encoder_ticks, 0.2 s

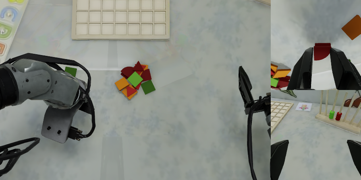R joints 5 -16 -24 -34 17 34 30, 275 -232 110, 93 19 -32, 20 -98 -1, 82. L joints -106 59 -121 -12 35 -33 -38, 217 131 24, 2 1 -100, 33 95 1, 23. Camera 151 5 686, 13 1 -99, 3 -100 0
2107,1864,1773,1667,2245,2434,2386,82,840,2720,666,1911,2449,1676,1613,23

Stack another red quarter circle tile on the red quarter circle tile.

2107,1864,1773,1667,2245,2434,2386,82,855,2715,665,1924,2476,1681,1634,12
